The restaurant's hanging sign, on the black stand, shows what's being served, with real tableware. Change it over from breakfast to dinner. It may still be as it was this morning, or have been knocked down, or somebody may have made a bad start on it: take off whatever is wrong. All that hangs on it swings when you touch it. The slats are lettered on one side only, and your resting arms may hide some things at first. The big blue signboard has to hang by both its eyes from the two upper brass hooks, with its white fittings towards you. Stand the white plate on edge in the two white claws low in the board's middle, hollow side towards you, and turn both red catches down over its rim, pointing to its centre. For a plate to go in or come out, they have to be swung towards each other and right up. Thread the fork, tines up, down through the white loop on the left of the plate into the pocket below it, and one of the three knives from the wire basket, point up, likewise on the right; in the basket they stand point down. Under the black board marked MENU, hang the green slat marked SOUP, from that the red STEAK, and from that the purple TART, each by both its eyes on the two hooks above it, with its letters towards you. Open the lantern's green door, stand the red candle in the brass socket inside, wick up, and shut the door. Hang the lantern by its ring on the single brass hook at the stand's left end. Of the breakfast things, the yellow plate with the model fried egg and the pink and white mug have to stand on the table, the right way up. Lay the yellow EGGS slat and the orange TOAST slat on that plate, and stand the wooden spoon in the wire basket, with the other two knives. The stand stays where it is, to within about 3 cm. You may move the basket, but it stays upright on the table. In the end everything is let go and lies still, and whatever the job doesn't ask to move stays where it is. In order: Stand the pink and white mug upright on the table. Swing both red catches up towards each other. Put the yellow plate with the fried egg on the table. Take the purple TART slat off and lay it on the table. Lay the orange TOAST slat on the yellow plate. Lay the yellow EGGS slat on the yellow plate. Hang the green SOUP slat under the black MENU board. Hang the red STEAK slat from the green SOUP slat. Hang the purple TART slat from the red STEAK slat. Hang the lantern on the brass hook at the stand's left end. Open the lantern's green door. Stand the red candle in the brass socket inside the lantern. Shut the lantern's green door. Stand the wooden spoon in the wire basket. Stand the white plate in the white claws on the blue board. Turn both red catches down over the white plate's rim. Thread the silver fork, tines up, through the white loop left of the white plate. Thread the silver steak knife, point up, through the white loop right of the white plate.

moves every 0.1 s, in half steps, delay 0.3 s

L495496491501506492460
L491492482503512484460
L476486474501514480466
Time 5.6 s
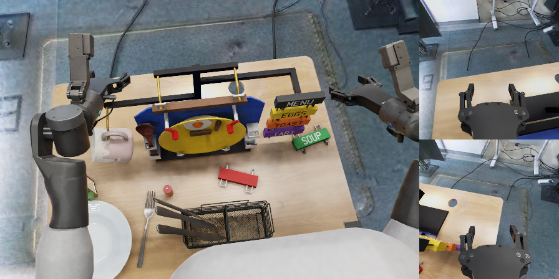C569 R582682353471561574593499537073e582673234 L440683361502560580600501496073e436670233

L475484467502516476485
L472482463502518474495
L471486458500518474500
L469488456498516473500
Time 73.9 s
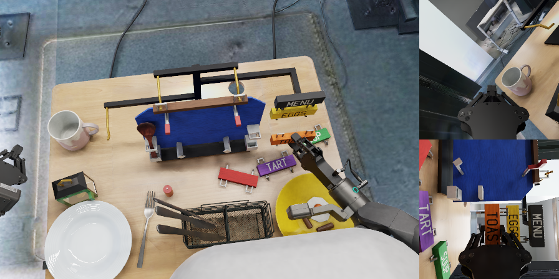C569 R550696324441504580498400504030e635632241 L397679315522518596566570472000e386598212

R498494500
R500496500
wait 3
R503506496492500499490
R504512490482500499490
R504516487474500498490
R505518483468498497490
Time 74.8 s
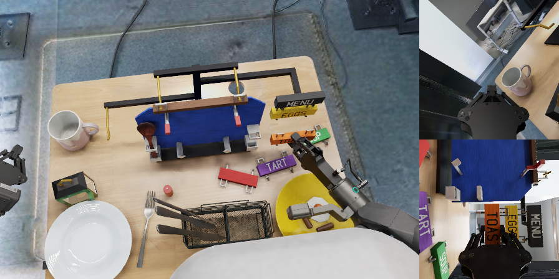C569 R550695324441505580498400505030e635632241 L397679315522518596566570472000e386598212

R507518481466498496490
R507514483466498496490
R507514483466498496490
R507512481466500494490
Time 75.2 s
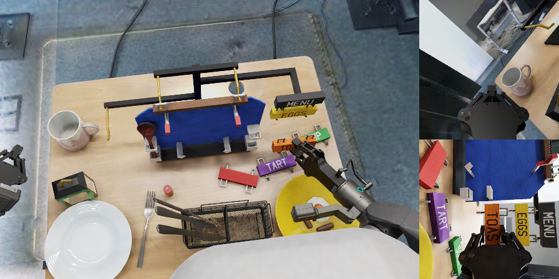C569 R552700321441523577496403525030e638625242 L397679315522518596566570472000e386598212

R507512481466500494490
R506510479466498496490
R510512479466500494490
R510510479466500494490
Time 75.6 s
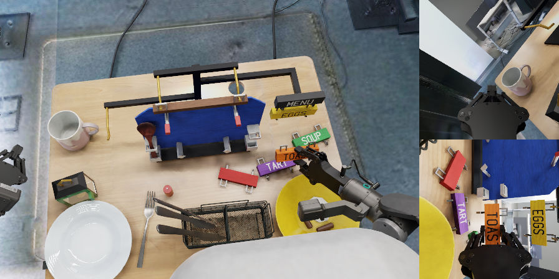C569 R554704316442545568492414550030e640616242 L397679315522518596566570472000e386598212

R510508477466500496490
R512508478466500496490
R512510476466500496490
R512510476466500496490
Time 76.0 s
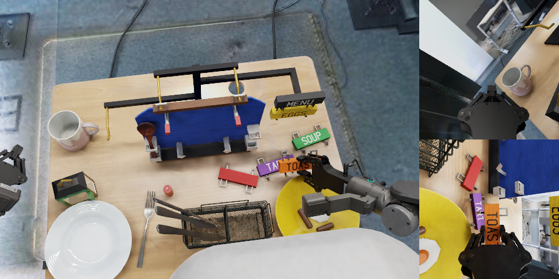C569 R556708310444564554488430571030e641610242 L397679315522518596566570472000e386598212

R513510474466500496490
R516512476466500494490
R519512475466502494490
R518512477468502497490
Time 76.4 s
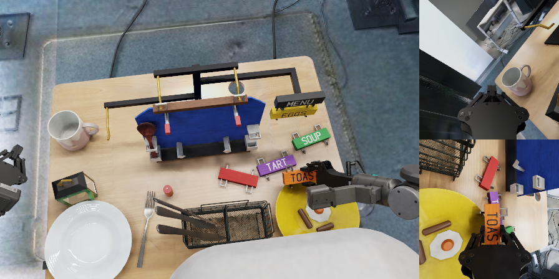C569 R559711303447577534486452587030e642607243 L397679315522518596566570472000e386598212

R517512474468502499490
R517512474468502499490
R516510478470502497490
R515510482474504498490
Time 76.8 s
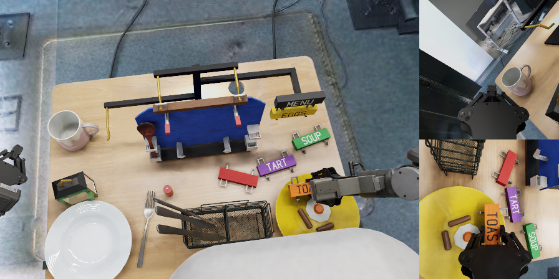C569 R563714296450585513486477596030e641609243 L397679315522518596566570472000e386598212

R508514491484504499490
R505518497492502501490
R500516498
R500516498
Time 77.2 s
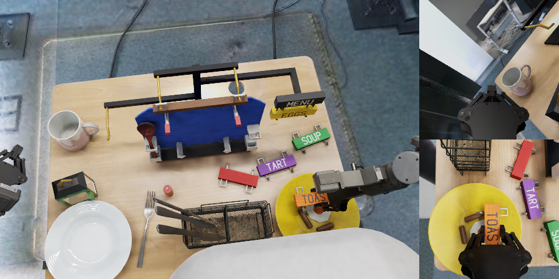C569 R566717291452587496487498599030e641613245 L397679315522518596566570472000e386598212

R498514498
R498514498
R498514500e497520495
R500514500e497520495
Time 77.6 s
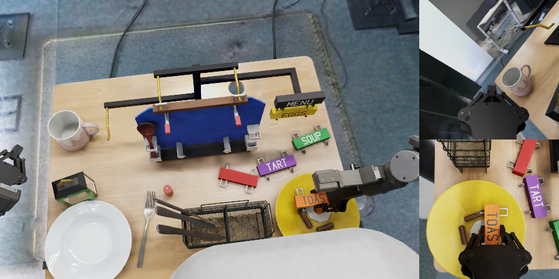C569 R567720291451587494487499599030e640615245 L397679315522518596566570472000e386598212

R500508500
hold
hold
hold
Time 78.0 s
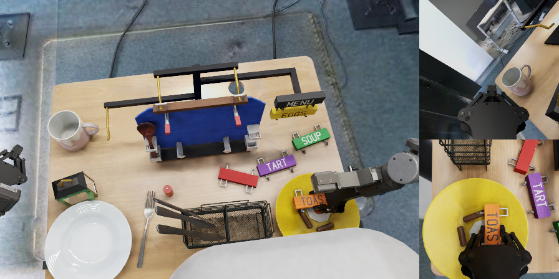C569 R567722291451587494487499599030e640618245 L397679315522518596566570472000e386598212

hold
R498500500498500500514
R498500500498500500513
R500500502500500500511
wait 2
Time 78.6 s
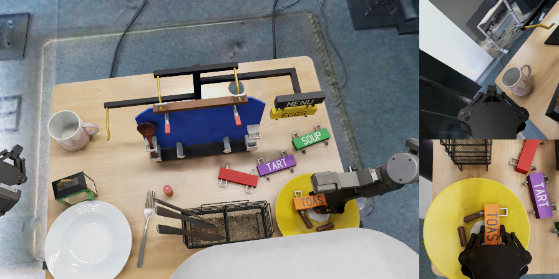C569 R566723290451587493487500599039e640618245 L397679315522518596566570472000e386598212

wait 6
R510484502
R518466503
R514458511508498501500
R505458517514498502500
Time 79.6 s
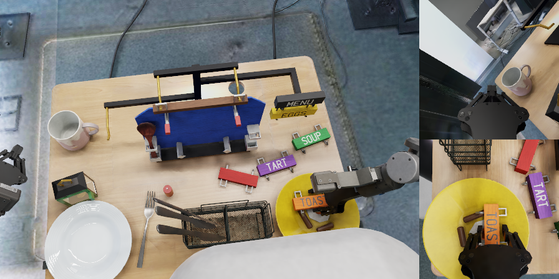C569 R567722290451587493487500599041e640616244 L397679315522518596566570472000e386598212

R494464525524496502500
R483470530532494503500
R479474529534496504500
R481480529534496504500
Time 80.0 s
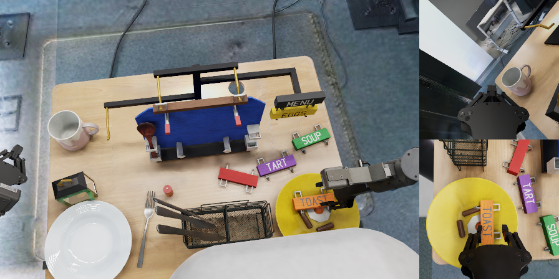C569 R569714295450587503486489598041e641609243 L397679315522518596566570472000e386598212

R481482525534496506500
R481484525534496506500
R483484526534496506500
R483482526534496506500
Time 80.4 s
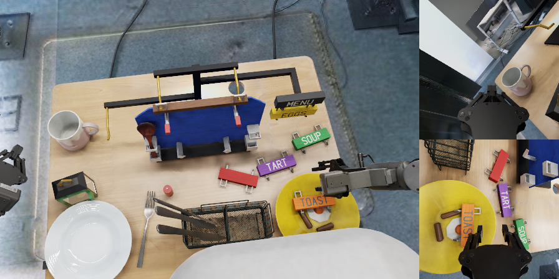C569 R565709303448582522484465593041e642604242 L397679315522518596566570472000e386598212

R486480524534498506500
R484480522533498508500
R486480520533498508500
R486478522533498508500
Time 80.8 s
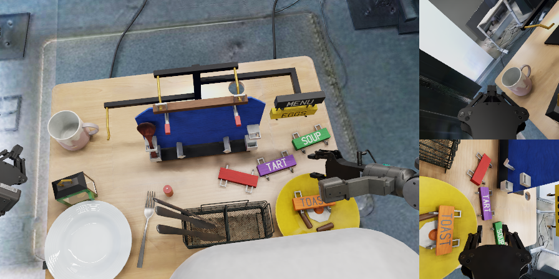C569 R562704311443569544484438577041e642603242 L397679315522518596566570472000e386598212

R490478523533498508500
R492478523533500508500
R492478521533500508500
R493476519533498508500
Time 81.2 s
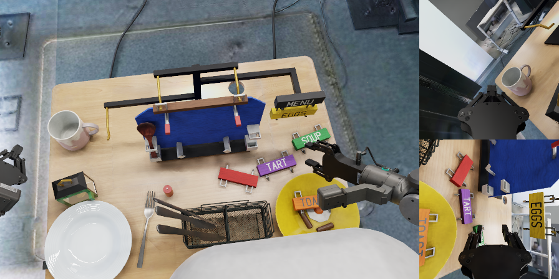C569 R559699316439554557486421560041e642604242 L397679315522518596566570472000e386598212

R495476517533500508500
R495476517533500508500
R493476515533498508500
R497476518533500508500
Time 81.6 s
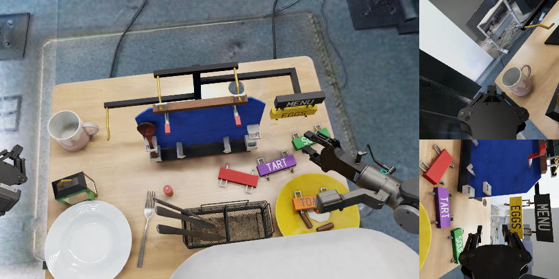C569 R557692322435534568491408537041e641609242 L397679315522518596566570472000e386598212

R498480514527500507500
R498484510523500506500
R499486508517502505500
R499490506514502502500
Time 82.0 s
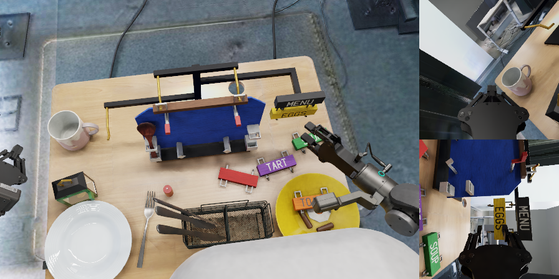C569 R556686325433512573497401513041e640617242 L397679315522518596566570472000e386598212

R500496502508500501500
hold
hold
hold
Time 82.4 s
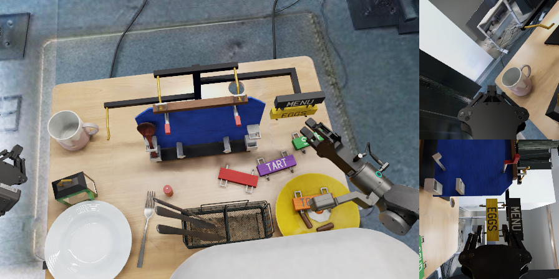C569 R555683327433501574499400500042e639621242 L397679315522518596566570472000e386598212

hold
R488500510
R480498523
R484496520
R489496516
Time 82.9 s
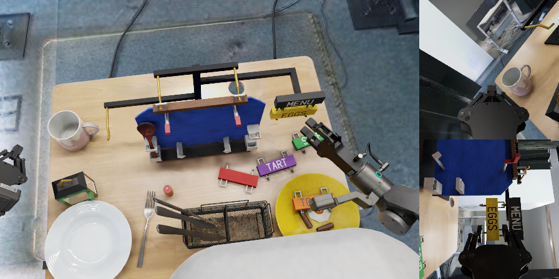C569 R554683327433501574499400500041e639622242 L397679315522518596566570472000e386598212

R487500518
R485498518
R490498512
R494498511
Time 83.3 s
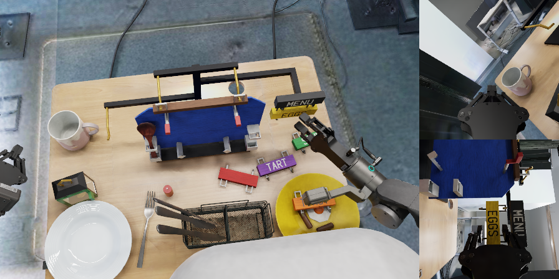C569 R551683331433500574500400500041e638625243 L397679315522518596566570472000e386598212

R494498511
R492498511
R492498511
R492498511
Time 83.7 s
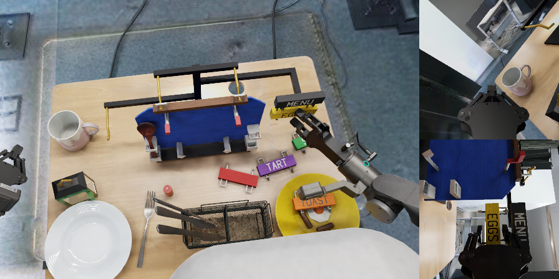C569 R549683333433500574500400500042e637627243 L397679315522518596566570472000e386598212

R494498509
R499500506500500500460
R500500502500500498460
R500500500500500498471
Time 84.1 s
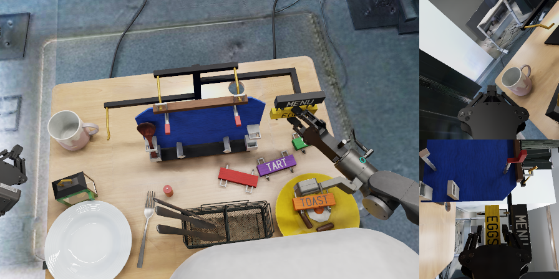C569 R548683335433500574500400500042e636629244 L397679315522518596566570472000e386598212

R502500500500500500471
R502500500500500500471
hold
hold
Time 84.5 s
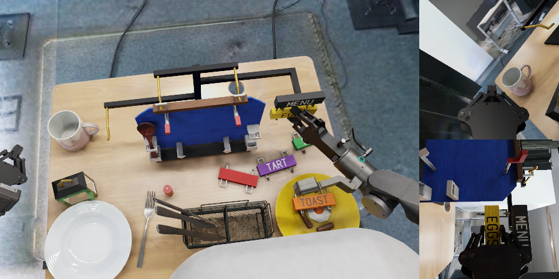C569 R548683335433500574500400500030e636629244 L397679315522518596566570472000e386598212

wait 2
R500496500
R500490500
R500488500
R500490500
R500490500
R498492498
R499496496
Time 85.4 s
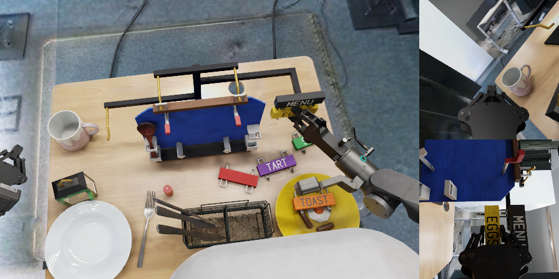C569 R548681335433500574499400500030e637628244 L397679315522518596566570472000e386598212

R499498492
R500498488
R500498486
R499498492
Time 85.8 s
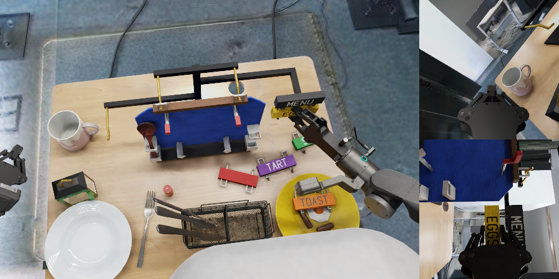C569 R548680334433501574499400500030e637627244 L397679315522518596566570472000e386598212

R499498492
R500498488
R500500486
R498500486
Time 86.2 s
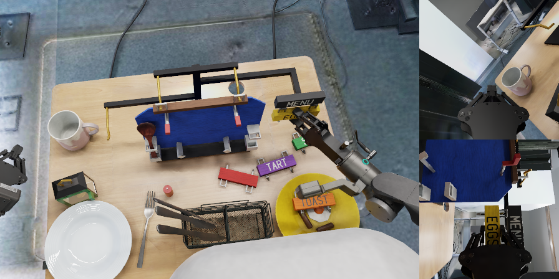C569 R548680333433500574499400500030e637626243 L397679315522518596566570472000e386598212

R498500487
R498500487
R500500488
R500500486
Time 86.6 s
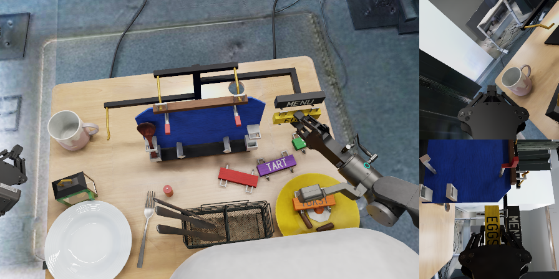C569 R548680330433500574499400500030e638625243 L397679315522518596566570472000e386598212

R500500486
R498500489
R497498495
R498498498
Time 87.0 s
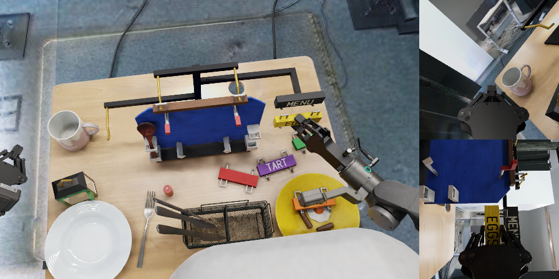C569 R549680329433500574499400500030e638624242 L397679315522518596566570472000e386598212

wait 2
R502508488490500500490
R503518480480500501490
R505526470472500499490
R506528465467502500490
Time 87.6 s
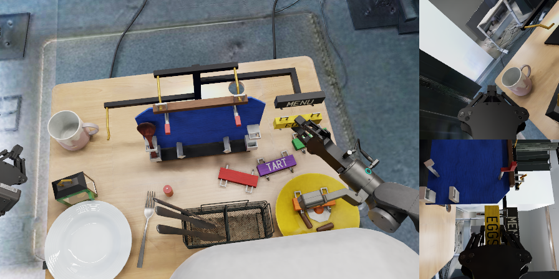C569 R549681327433502574499400502030e639622242 L397679315522518596566570472000e386598212

R507532461464502500490
R507532459462502499490
R507530457464502500490
R507530457464502500490
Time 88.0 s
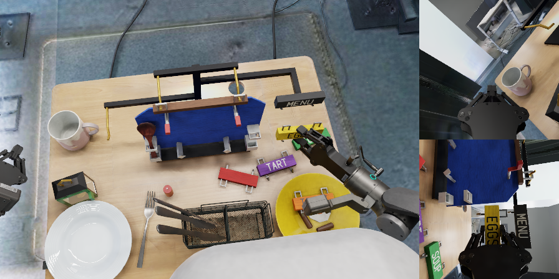C569 R551687321434520573499403525030e641615242 L397679315522518596566570472000e386598212

R508532455462504497490
R508530455464504498490
R508528453464504500490
R510528453462504499490
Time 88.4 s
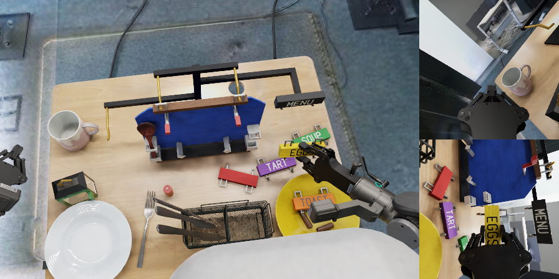C569 R553694313437540566499414551030e642607242 L397679315522518596566570472000e386598212

R510528453464504500490
R510526455464504500490
R512526451464504500490
R512522453465504500490
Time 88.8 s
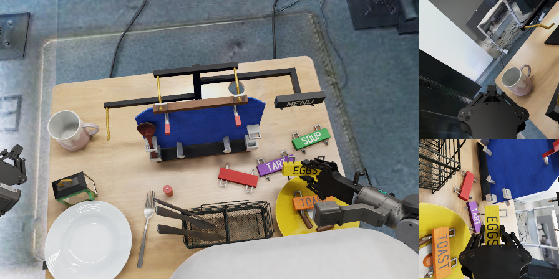C569 R556700303439557555501431572030e642600242 L397679315522518596566570472000e386598212

R514524454464506500490
R514522454464506500490
R514520454465506500490
R514520454465506500490
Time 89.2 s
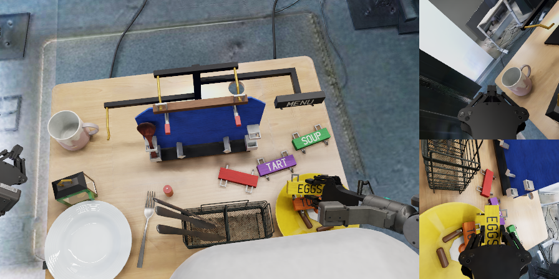C569 R559706293442571540504454589030e642596242 L397679315522518596566570472000e386598212

R516522454465506500490
R519522459467506500490
R519522463470506499490
R515522470474506500490
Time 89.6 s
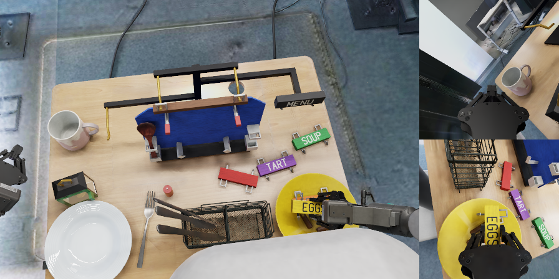C569 R562710283442578524508476597030e642595242 L397679315522518596566570472000e386598212

R507514483486504502490
R505516493494502501490
R504520490494502501490
R502520490494502499490
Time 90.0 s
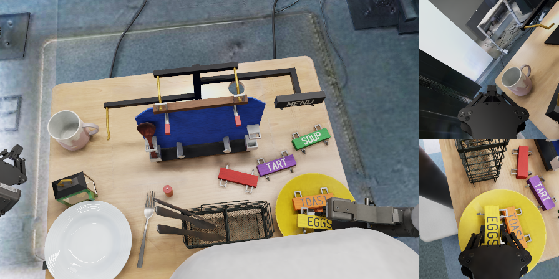C569 R565715276443582510512496599030e642596242 L397679315522518596566570472000e386598212

R501512494
R499510496
R500514498
R499514496
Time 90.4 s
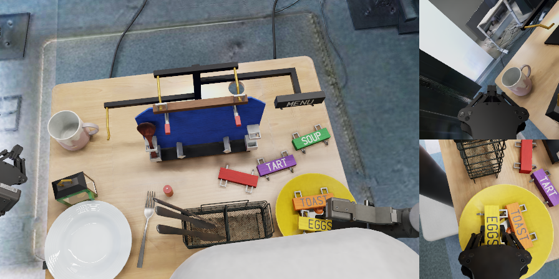C569 R566718275444582508513499599030e642599242 L397679315522518596566570472000e386598212

R501514496
R501514496
R500512498
R501506496
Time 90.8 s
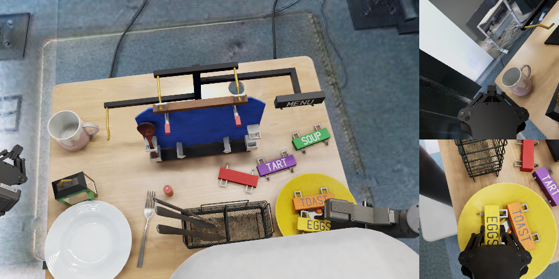C569 R566720275444582508513499599030e642601242 L397679315522518596566570472000e386598212

R503506496
R505506497
R505506497
R505506497
